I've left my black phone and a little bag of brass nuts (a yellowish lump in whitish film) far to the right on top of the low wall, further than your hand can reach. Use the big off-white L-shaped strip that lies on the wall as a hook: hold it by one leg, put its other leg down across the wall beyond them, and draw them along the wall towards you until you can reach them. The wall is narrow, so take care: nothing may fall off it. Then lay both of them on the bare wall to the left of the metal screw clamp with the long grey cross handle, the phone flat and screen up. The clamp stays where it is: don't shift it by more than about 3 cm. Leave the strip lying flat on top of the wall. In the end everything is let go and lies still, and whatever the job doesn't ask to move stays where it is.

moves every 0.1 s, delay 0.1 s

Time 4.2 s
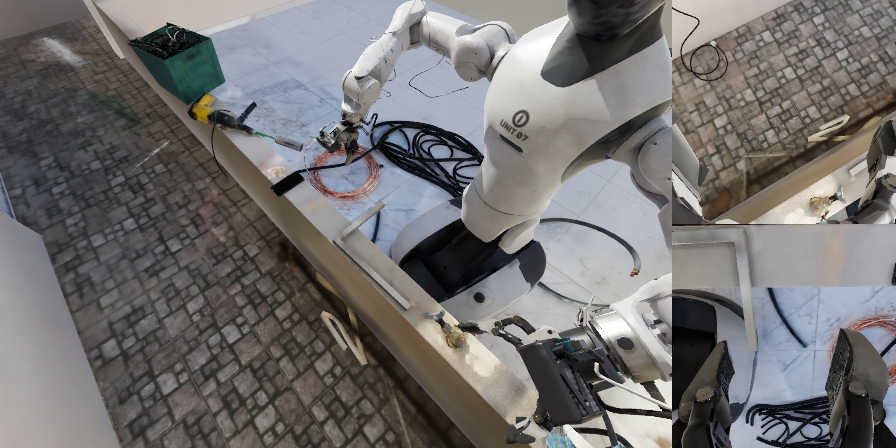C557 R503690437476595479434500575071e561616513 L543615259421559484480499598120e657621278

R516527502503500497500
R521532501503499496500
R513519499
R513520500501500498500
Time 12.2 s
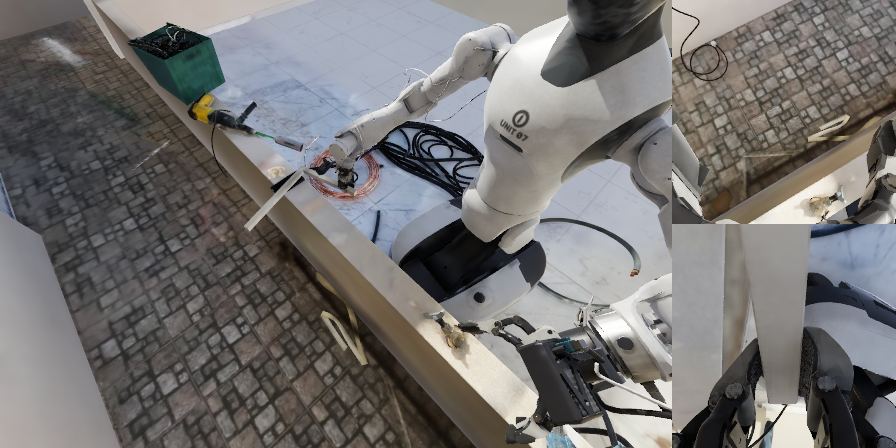C557 R509755456505600495558501582026e574664486 L543615259421559484480499598120e657621278

R476498505499519499490
R477498504499519500490
R478498498496521499490
R478498499496521499490
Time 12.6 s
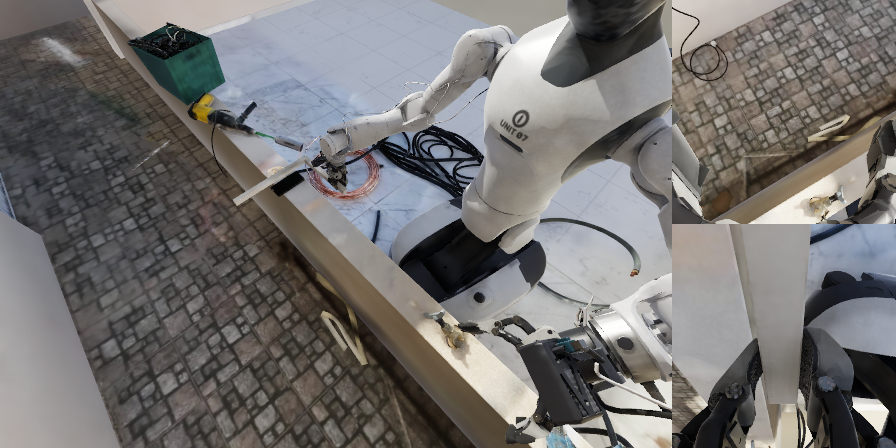C557 R501755460504600495578500563026e572668473 L543615259421559484480499598120e657621278

R477497500497521499490
R486498496497512500490
R487498494496510500490
R486499500498512499490
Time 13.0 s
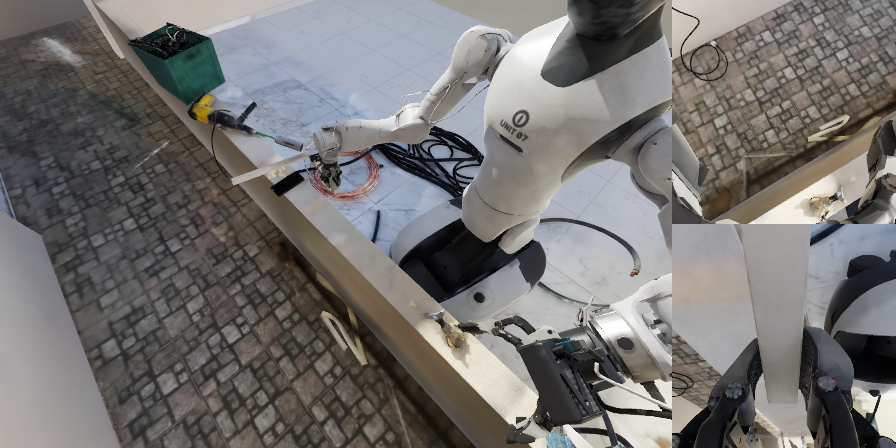C557 R494755461504600491591500542026e565668459 L543615259421559484480499598120e657621278

R485497500498513500490
R490497495498507500490
R493499496498506500490
R492499499499506500490
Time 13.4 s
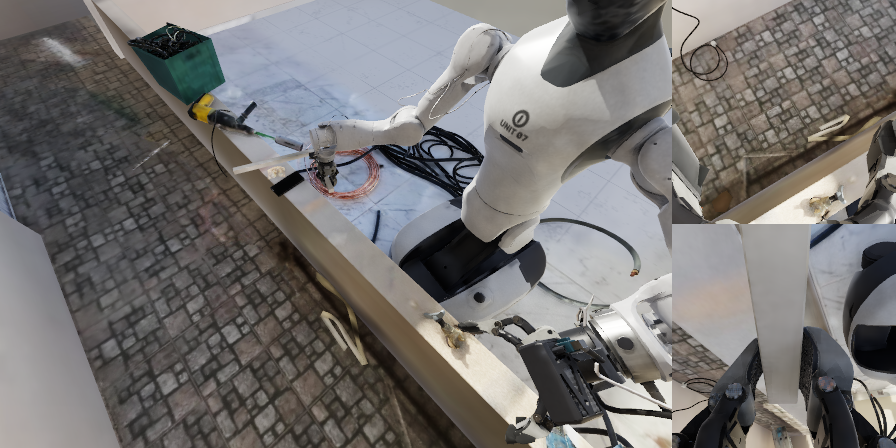C557 R490754463503599490595500530026e560665454 L543615259421559484480499598120e657621278

R491498498499507500490
R491498498499507500490
R491499497498507500490
R492499497498506500490
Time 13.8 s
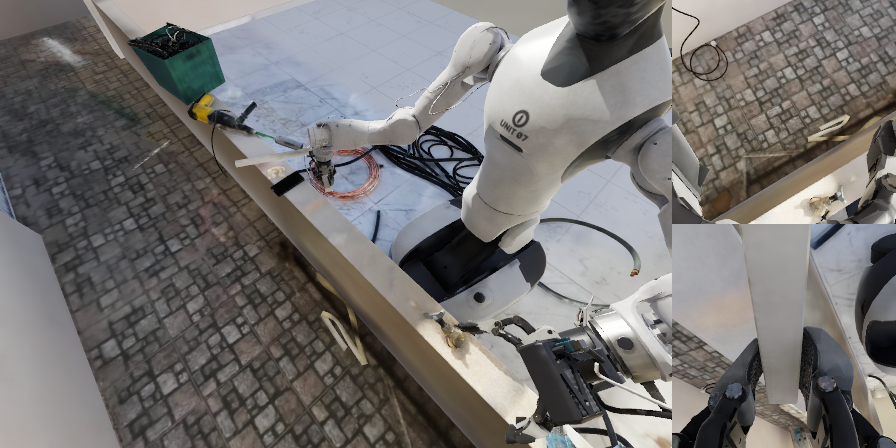C557 R487754464503599490598500522026e556663451 L543615259421559484480499598120e657621278

R495498496498503500490
R497498497
R498499499
R498499499
